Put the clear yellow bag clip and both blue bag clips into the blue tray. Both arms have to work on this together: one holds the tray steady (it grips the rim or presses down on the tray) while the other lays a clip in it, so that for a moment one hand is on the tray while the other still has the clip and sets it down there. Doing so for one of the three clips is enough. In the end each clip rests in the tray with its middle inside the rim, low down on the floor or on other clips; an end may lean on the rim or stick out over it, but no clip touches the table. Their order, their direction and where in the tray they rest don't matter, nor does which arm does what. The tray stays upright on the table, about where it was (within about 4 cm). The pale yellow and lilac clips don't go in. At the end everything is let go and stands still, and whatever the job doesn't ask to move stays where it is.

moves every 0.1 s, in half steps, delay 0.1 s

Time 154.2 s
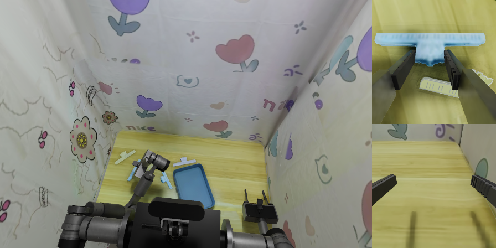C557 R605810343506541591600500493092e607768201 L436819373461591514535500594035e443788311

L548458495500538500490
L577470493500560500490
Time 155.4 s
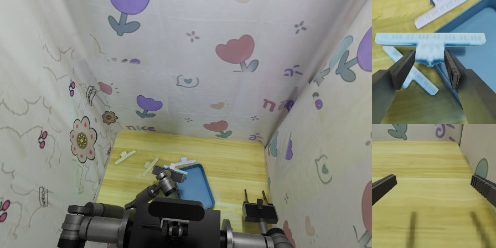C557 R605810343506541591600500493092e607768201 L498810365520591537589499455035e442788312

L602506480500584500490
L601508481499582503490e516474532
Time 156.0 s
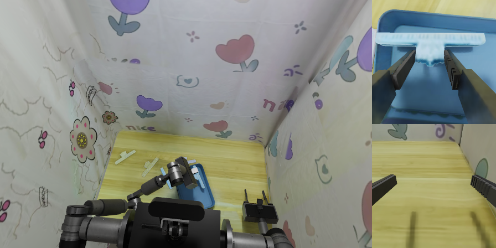C557 R605810343506541591600500493092e607768201 L524811361538591515536500407035e446781321

L505504496500506500490
L498504496
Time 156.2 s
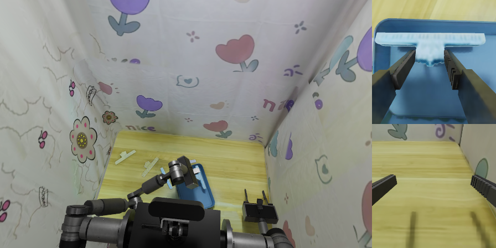C557 R605810343506541591600500493092e607768201 L526811361540591514532500405035e446781322

L497504497
L497504497
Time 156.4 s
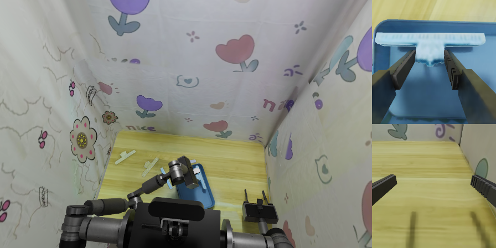C557 R605810343506541591600500493092e607768201 L526811361540591514532500405035e446780322

L496504495
L497502497
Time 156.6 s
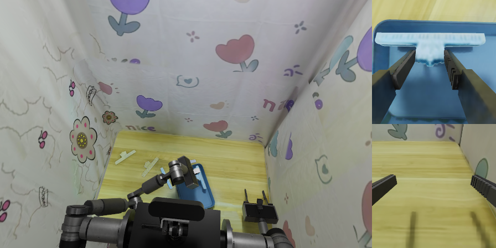C557 R605810343506541591600500493092e607768201 L526811360540591513532500405035e446780322

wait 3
L504512498499502503490
L510522498499504503490
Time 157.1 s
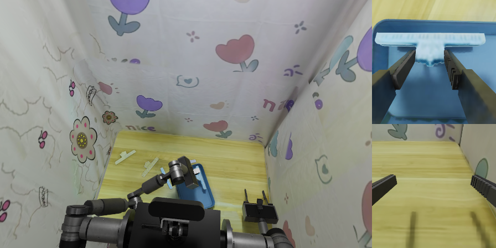C557 R605810343506541591600500493092e607768201 L526812360540591513532499405035e446780322

L508532499
L504538498
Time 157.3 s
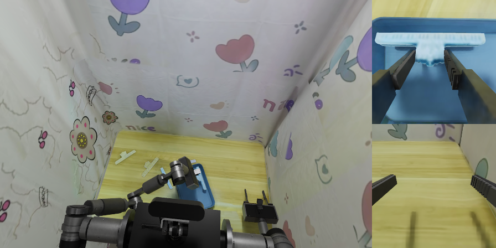C557 R605810343506541591600500493092e607768201 L527814360539591512530500405035e446781322

L499538498
L500534500
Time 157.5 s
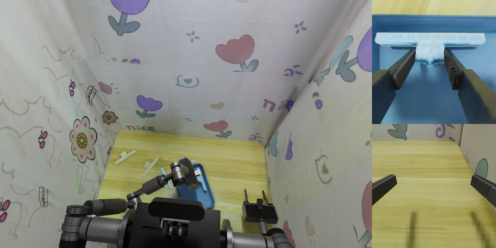C557 R605810343506541591600500493092e607768201 L528818360539591512530499405035e445782321

L500522500e504510479
L500512500e508508479
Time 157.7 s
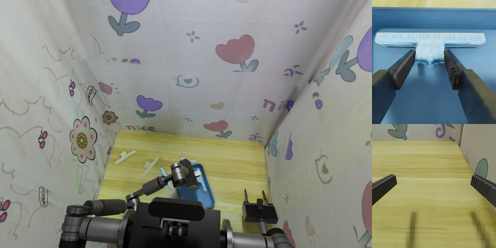C557 R605810343506541591600500493092e607768201 L527821360539591512530500405035e444783320

L502504499499500498517
L500500500500502500517
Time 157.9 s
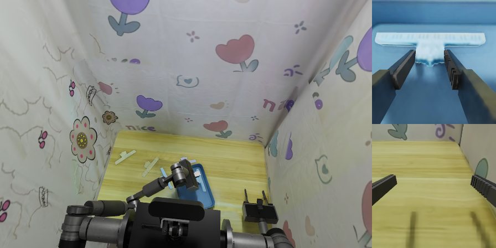C557 R605810343506541591600500493092e607768201 L527823360539591512530500405036e445784318

L500500500500500500513
hold
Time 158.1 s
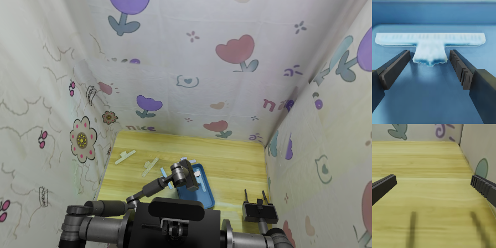C557 R605810343506541591600500493092e607768201 L527823360539591512530500404050e445784318

hold
hold
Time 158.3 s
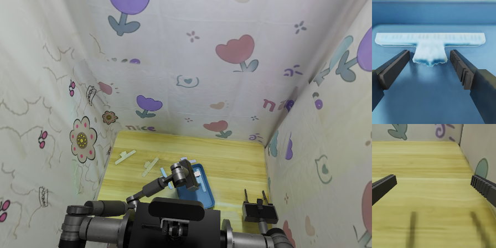C557 R605810343506541591600500493092e607768201 L527823360539591512530500404051e445784318

L500482500
L500466500
L490456502501504502514
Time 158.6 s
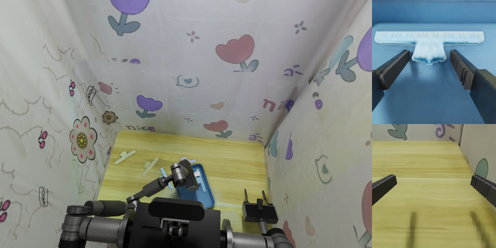C557 R605810343506541591600500493092e607768201 L527820360538592512529500404051e445783319

L481452506499508503514
L445462519497518508507
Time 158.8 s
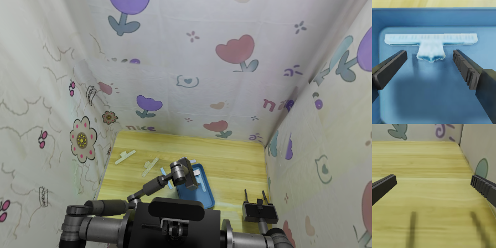C557 R605810343506541591600500493092e607768201 L525817360538592511528500404061e446781320

L410472530497528514500
L386486538499536518500
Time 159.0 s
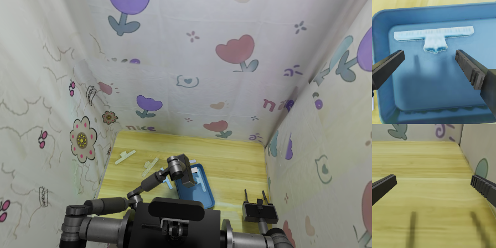C557 R605810343506541591600500493092e607768201 L519812362536593506519499402064e444779324

L376494540499538518500
L372500542499538518500
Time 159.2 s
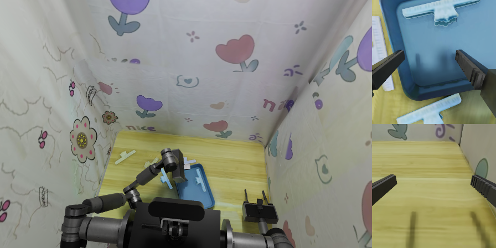C557 R605810343506541591600500493092e607768201 L507811366530595501505500400065e439777330

L372502542502540519500
L373504544503538518500
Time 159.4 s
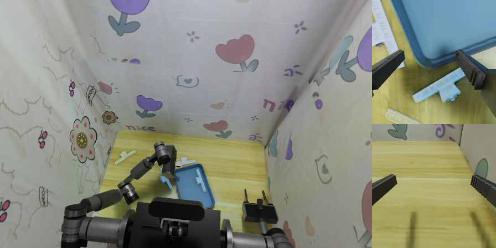C557 R605810343506541591600500493092e607768201 L490812371521598496486500401065e430775337

L375506543503538518500
L372508542506538519500
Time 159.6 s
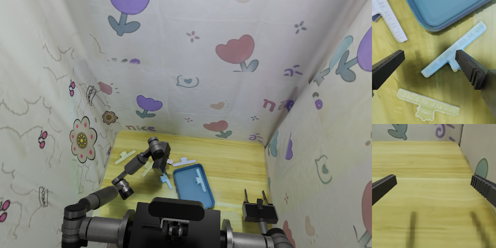C557 R605810343506541591600500493092e607768201 L480812374516599495475500403065e424774340

L372510542508538518500
L389512536506532515500
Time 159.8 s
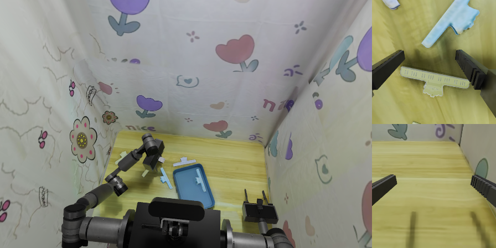C557 R605810343506541591600500493092e607768201 L466814379509600496461500408065e415772343

L407510531506528513500
L442506518506518508500
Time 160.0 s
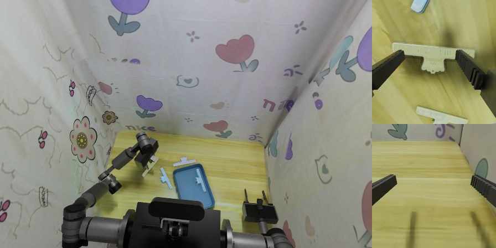C557 R605810343506541591600500493092e607768201 L455815382503600497450499413065e408771345

L473504509503506503500
L491502504
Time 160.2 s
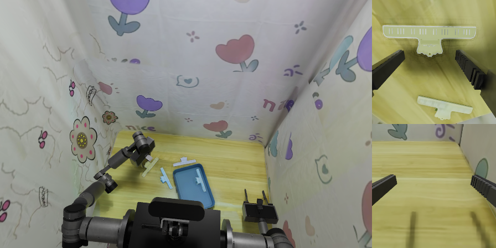C557 R605810343506541591600500493092e607768201 L450815384500600499445500416065e404770345

hold
hold
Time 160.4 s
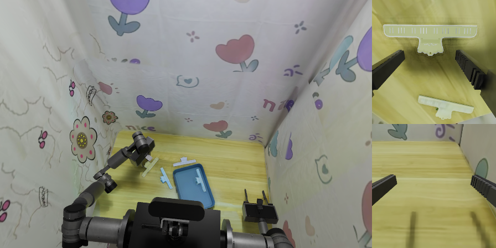C557 R605810343506541591600500493092e607768201 L449815385501600500445500416065e403770345

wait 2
L504514498
L506528498
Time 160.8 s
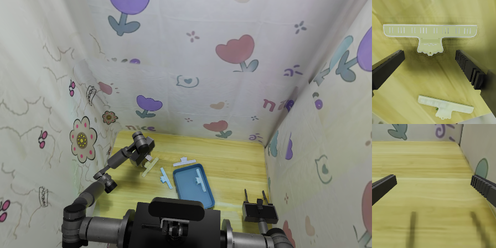C557 R605810343506541591600500493092e607768201 L450816385501600500445501416065e403771345

L504538498
L502542499499502503500
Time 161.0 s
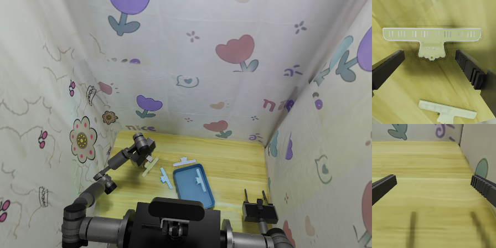C557 R605810343506541591600500493092e607768201 L451818384502600500445501417065e403772344

L500530500499502503491
L500518500500500500491
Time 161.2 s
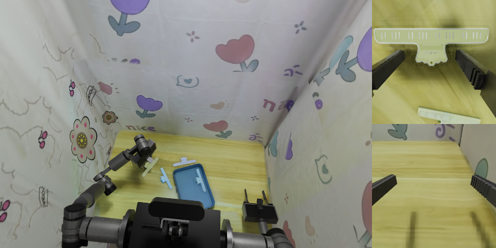C557 R605810343506541591600500493092e607768201 L451822384500600499444500417063e403773343

L500510500500500500460
L500504500500500500460
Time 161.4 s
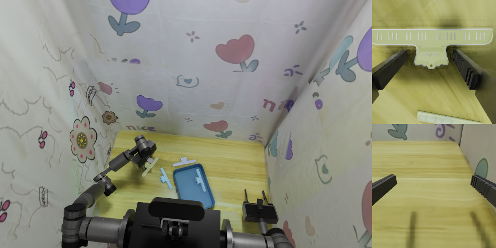C557 R605810343506541591600500493092e607768201 L451824384500600499444500417053e403773343

L500500500500500500460
L500500500500500500465
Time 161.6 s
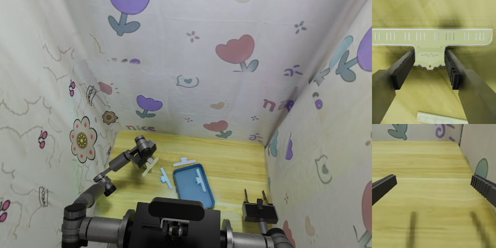C557 R605810343506541591600500493092e607768201 L451824384500600499444500417035e403774343

L500500500500500500465
L500500500500500500465
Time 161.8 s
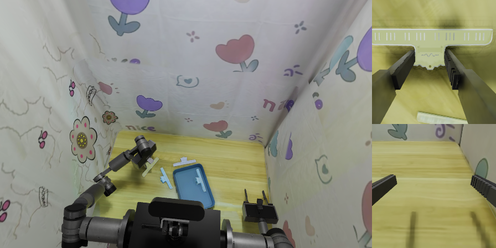C557 R605810343506541591600500493092e607768201 L451824384500600499444500417035e403774343

R492500501497500499460 L500482500
R485500500496498500460 L500462500
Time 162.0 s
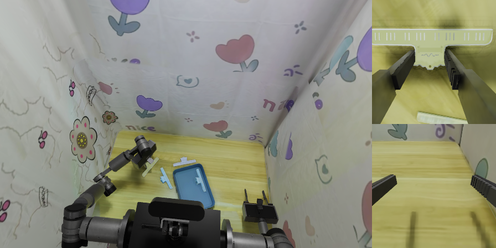C557 R605810343506541591600500493088e607768201 L450824384500600499444499417035e403773343

R455494502490494498460 L508448499
R429494502483490496466 L517444495
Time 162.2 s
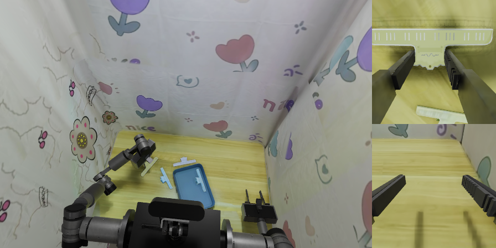C557 R602810342505544590600500495063e605770202 L450820384499600499444499417035e403772344

R413494505479488496479 L549454483502496499490
R407494505477486497492 L580466472
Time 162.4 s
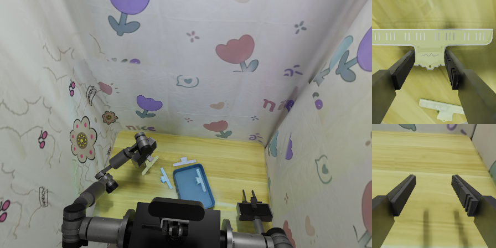C557 R594810342502550586600498499042e600774205 L453815383499600499445499417035e407770346

R403492507478486499500 L601480466499496498490
R403494507479484496500 L608490463499494498490
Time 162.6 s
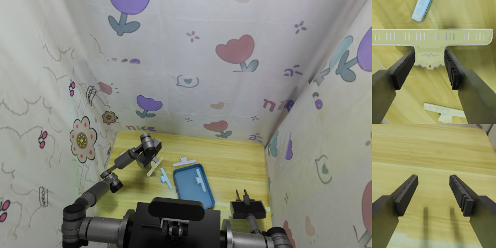C557 R583810343498558581600497505039e593781211 L463811380501600499446500416035e414769346

R403498507480484498500 L610496462500494500490
R403500507480484500500 L612500461502496499490
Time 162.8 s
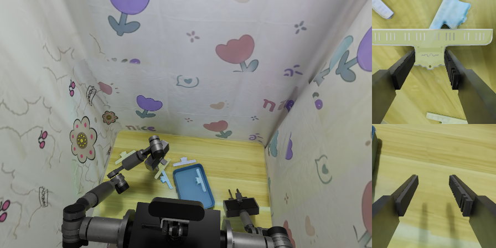C557 R573810343494565576599496512038e584787219 L474811376501600499448499414035e423768345

R403502507480482500500 L612504461502496499490
R403504507480482500500e405512582 L609506460500494500490
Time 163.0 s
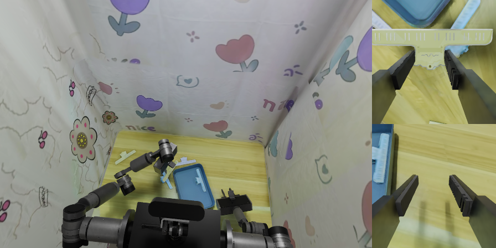C557 R563810344490570570598496518038e575790228 L485811372501600500450500413035e432767344

R415504506483484501500e417500566 L594506466e580488468
R426504505486488502500 L581506470499496498490e566490467
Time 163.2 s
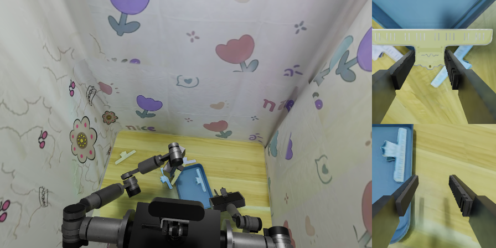C557 R553811344485575564597498525038e566792236 L496811368500600500452500412035e440765341

R456504504491492499500 L550506481
R477500501496496500500 L525502492
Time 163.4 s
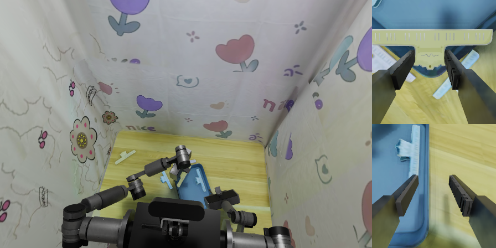C557 R546811344482578560596499529038e561791241 L504812365501600500453500412035e446764339

R492500501 L508500499
hold
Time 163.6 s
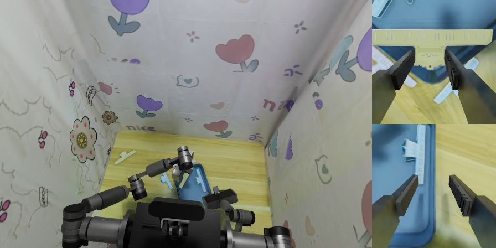C557 R545811345482579559596499530038e559791242 L506812365501600500453500412035e448763338

hold
hold
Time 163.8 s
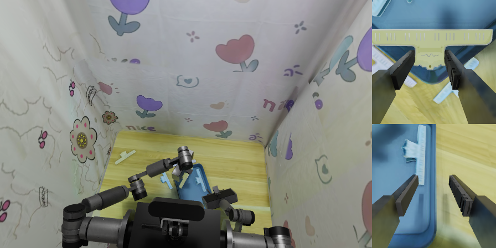C557 R545811345482579559595500530038e559791242 L505812365501600499453500412035e448763338

R499514503
R499526507
R501534506 L506502498
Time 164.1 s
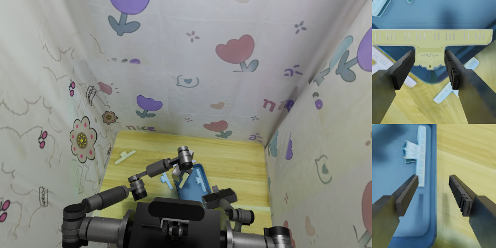C557 R544812346482579559595499530038e559791242 L505812365501600500453500412035e448763338

R500538504 L510506498
R500530500500500500489 L510506498
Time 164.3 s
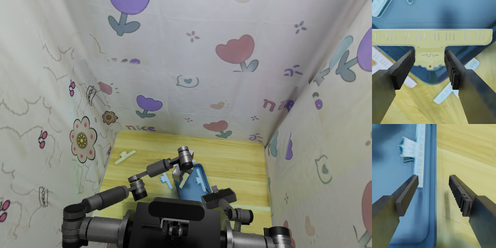C557 R544817347482578559595499530038e562792240 L506813365501600500453500412035e448763338

R502520499500500500489 L510506498501500502490
R500508500500500500468 L506524498
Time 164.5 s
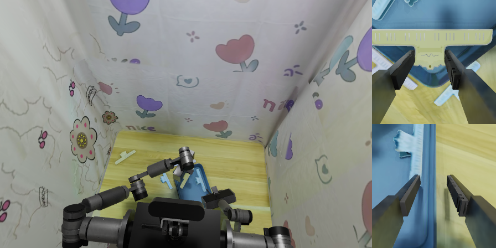C557 R544819347482578559595499530031e563792239 L507813364501600500453500412035e449763337

R500502500500500500471 L502542499
R500502500500500500481 L500544500
